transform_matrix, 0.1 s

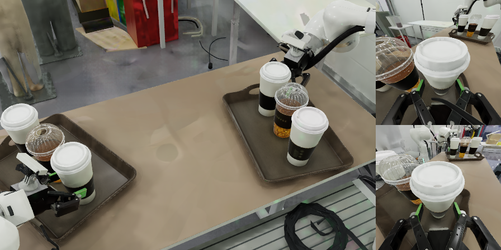R 543 -318 80, -37 83 -42, 91 41 0, 83. L 448 351 75, 45 -78 -43, -87 -50 0, 83. Camera -168 309 826, 65 -29 -71, -41 -91 0
right matrix: -0.171 0.913 -0.370 0.543 0.378 0.408 0.831 -0.318 0.910 0.002 -0.415 0.080; gripper: 0.083
left matrix: 0.210 -0.868 0.449 0.448 -0.374 -0.496 -0.784 0.351 0.903 -0.003 -0.429 0.075; gripper: 0.083

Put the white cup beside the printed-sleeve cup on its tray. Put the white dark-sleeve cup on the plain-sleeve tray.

right matrix: -0.172 0.911 -0.376 0.559 0.377 0.413 0.829 -0.351 0.910 0.001 -0.414 0.093; gripper: 0.082
left matrix: 0.208 -0.870 0.447 0.426 -0.373 -0.493 -0.786 0.383 0.904 -0.003 -0.427 0.090
